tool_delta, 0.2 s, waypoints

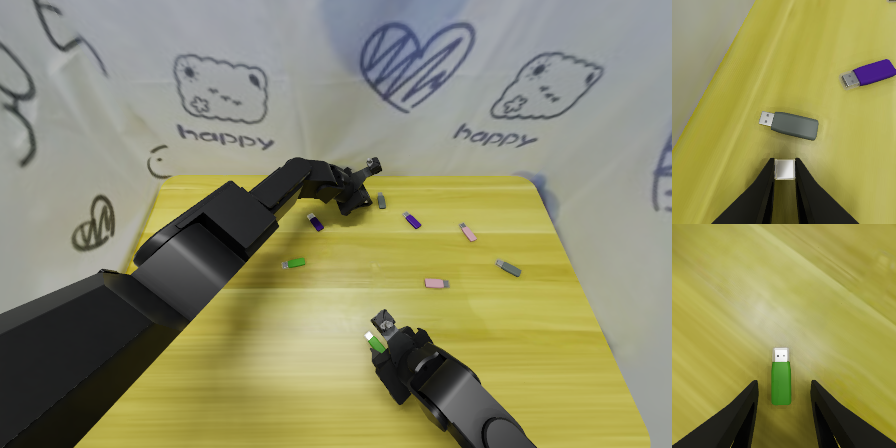R 88 552 58, -34 84 42, 77 0 63, 40. L 80 575 404, 66 72 20, 30 -1 -95, 15. Base. Camera 593, 0 87 50, 100 0 0

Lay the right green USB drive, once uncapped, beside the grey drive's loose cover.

R498498505499501501509 L500501500501501499512 B500500500
